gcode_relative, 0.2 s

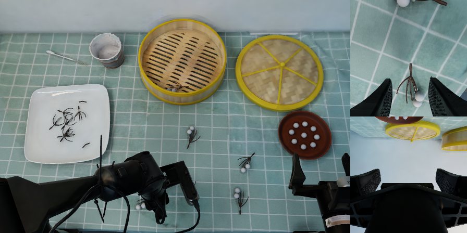R 180 -295 167, 96 -1 -27, 0 100 -3, 99. L 125 75 54, 0 0 -100, -93 -37 -1, 35. Camera -1 0 855, 38 3 -92, 1 -100 -3

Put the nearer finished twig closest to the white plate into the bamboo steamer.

T2 G91 G1 X0.0 Y-0.2 Z0.4 A0.0 B0.0 C0.0 S35.6
